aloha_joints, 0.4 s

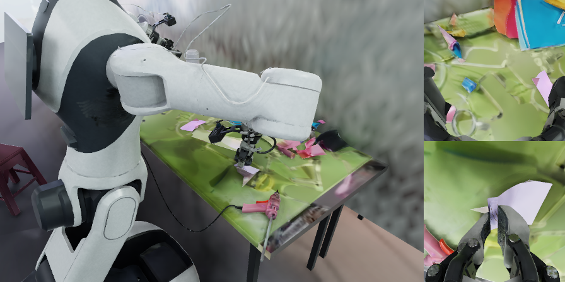R joints 14 -24 -31 -115 -55 -57 30, 306 -238 64, -9 20 -98, 87 49 2, 8. L joints 81 -49 -112 -125 35 -3 -75, 457 351 294, 79 -20 -58, -26 -97 -2, 120. Camera -239 -754 636, 53 65 -54, 77 -63 -1
[1.414, -0.863, -1.949, -2.190, 0.615, -0.054, -1.312, 1.00, 0.248, -0.426, -0.541, -2.006, -0.958, -0.994, 0.518, 0.07]

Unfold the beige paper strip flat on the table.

[1.414, -0.863, -1.949, -2.190, 0.615, -0.054, -1.312, 1.00, 0.484, -0.545, -0.686, -1.812, -0.684, -0.989, 0.432, 0.00]
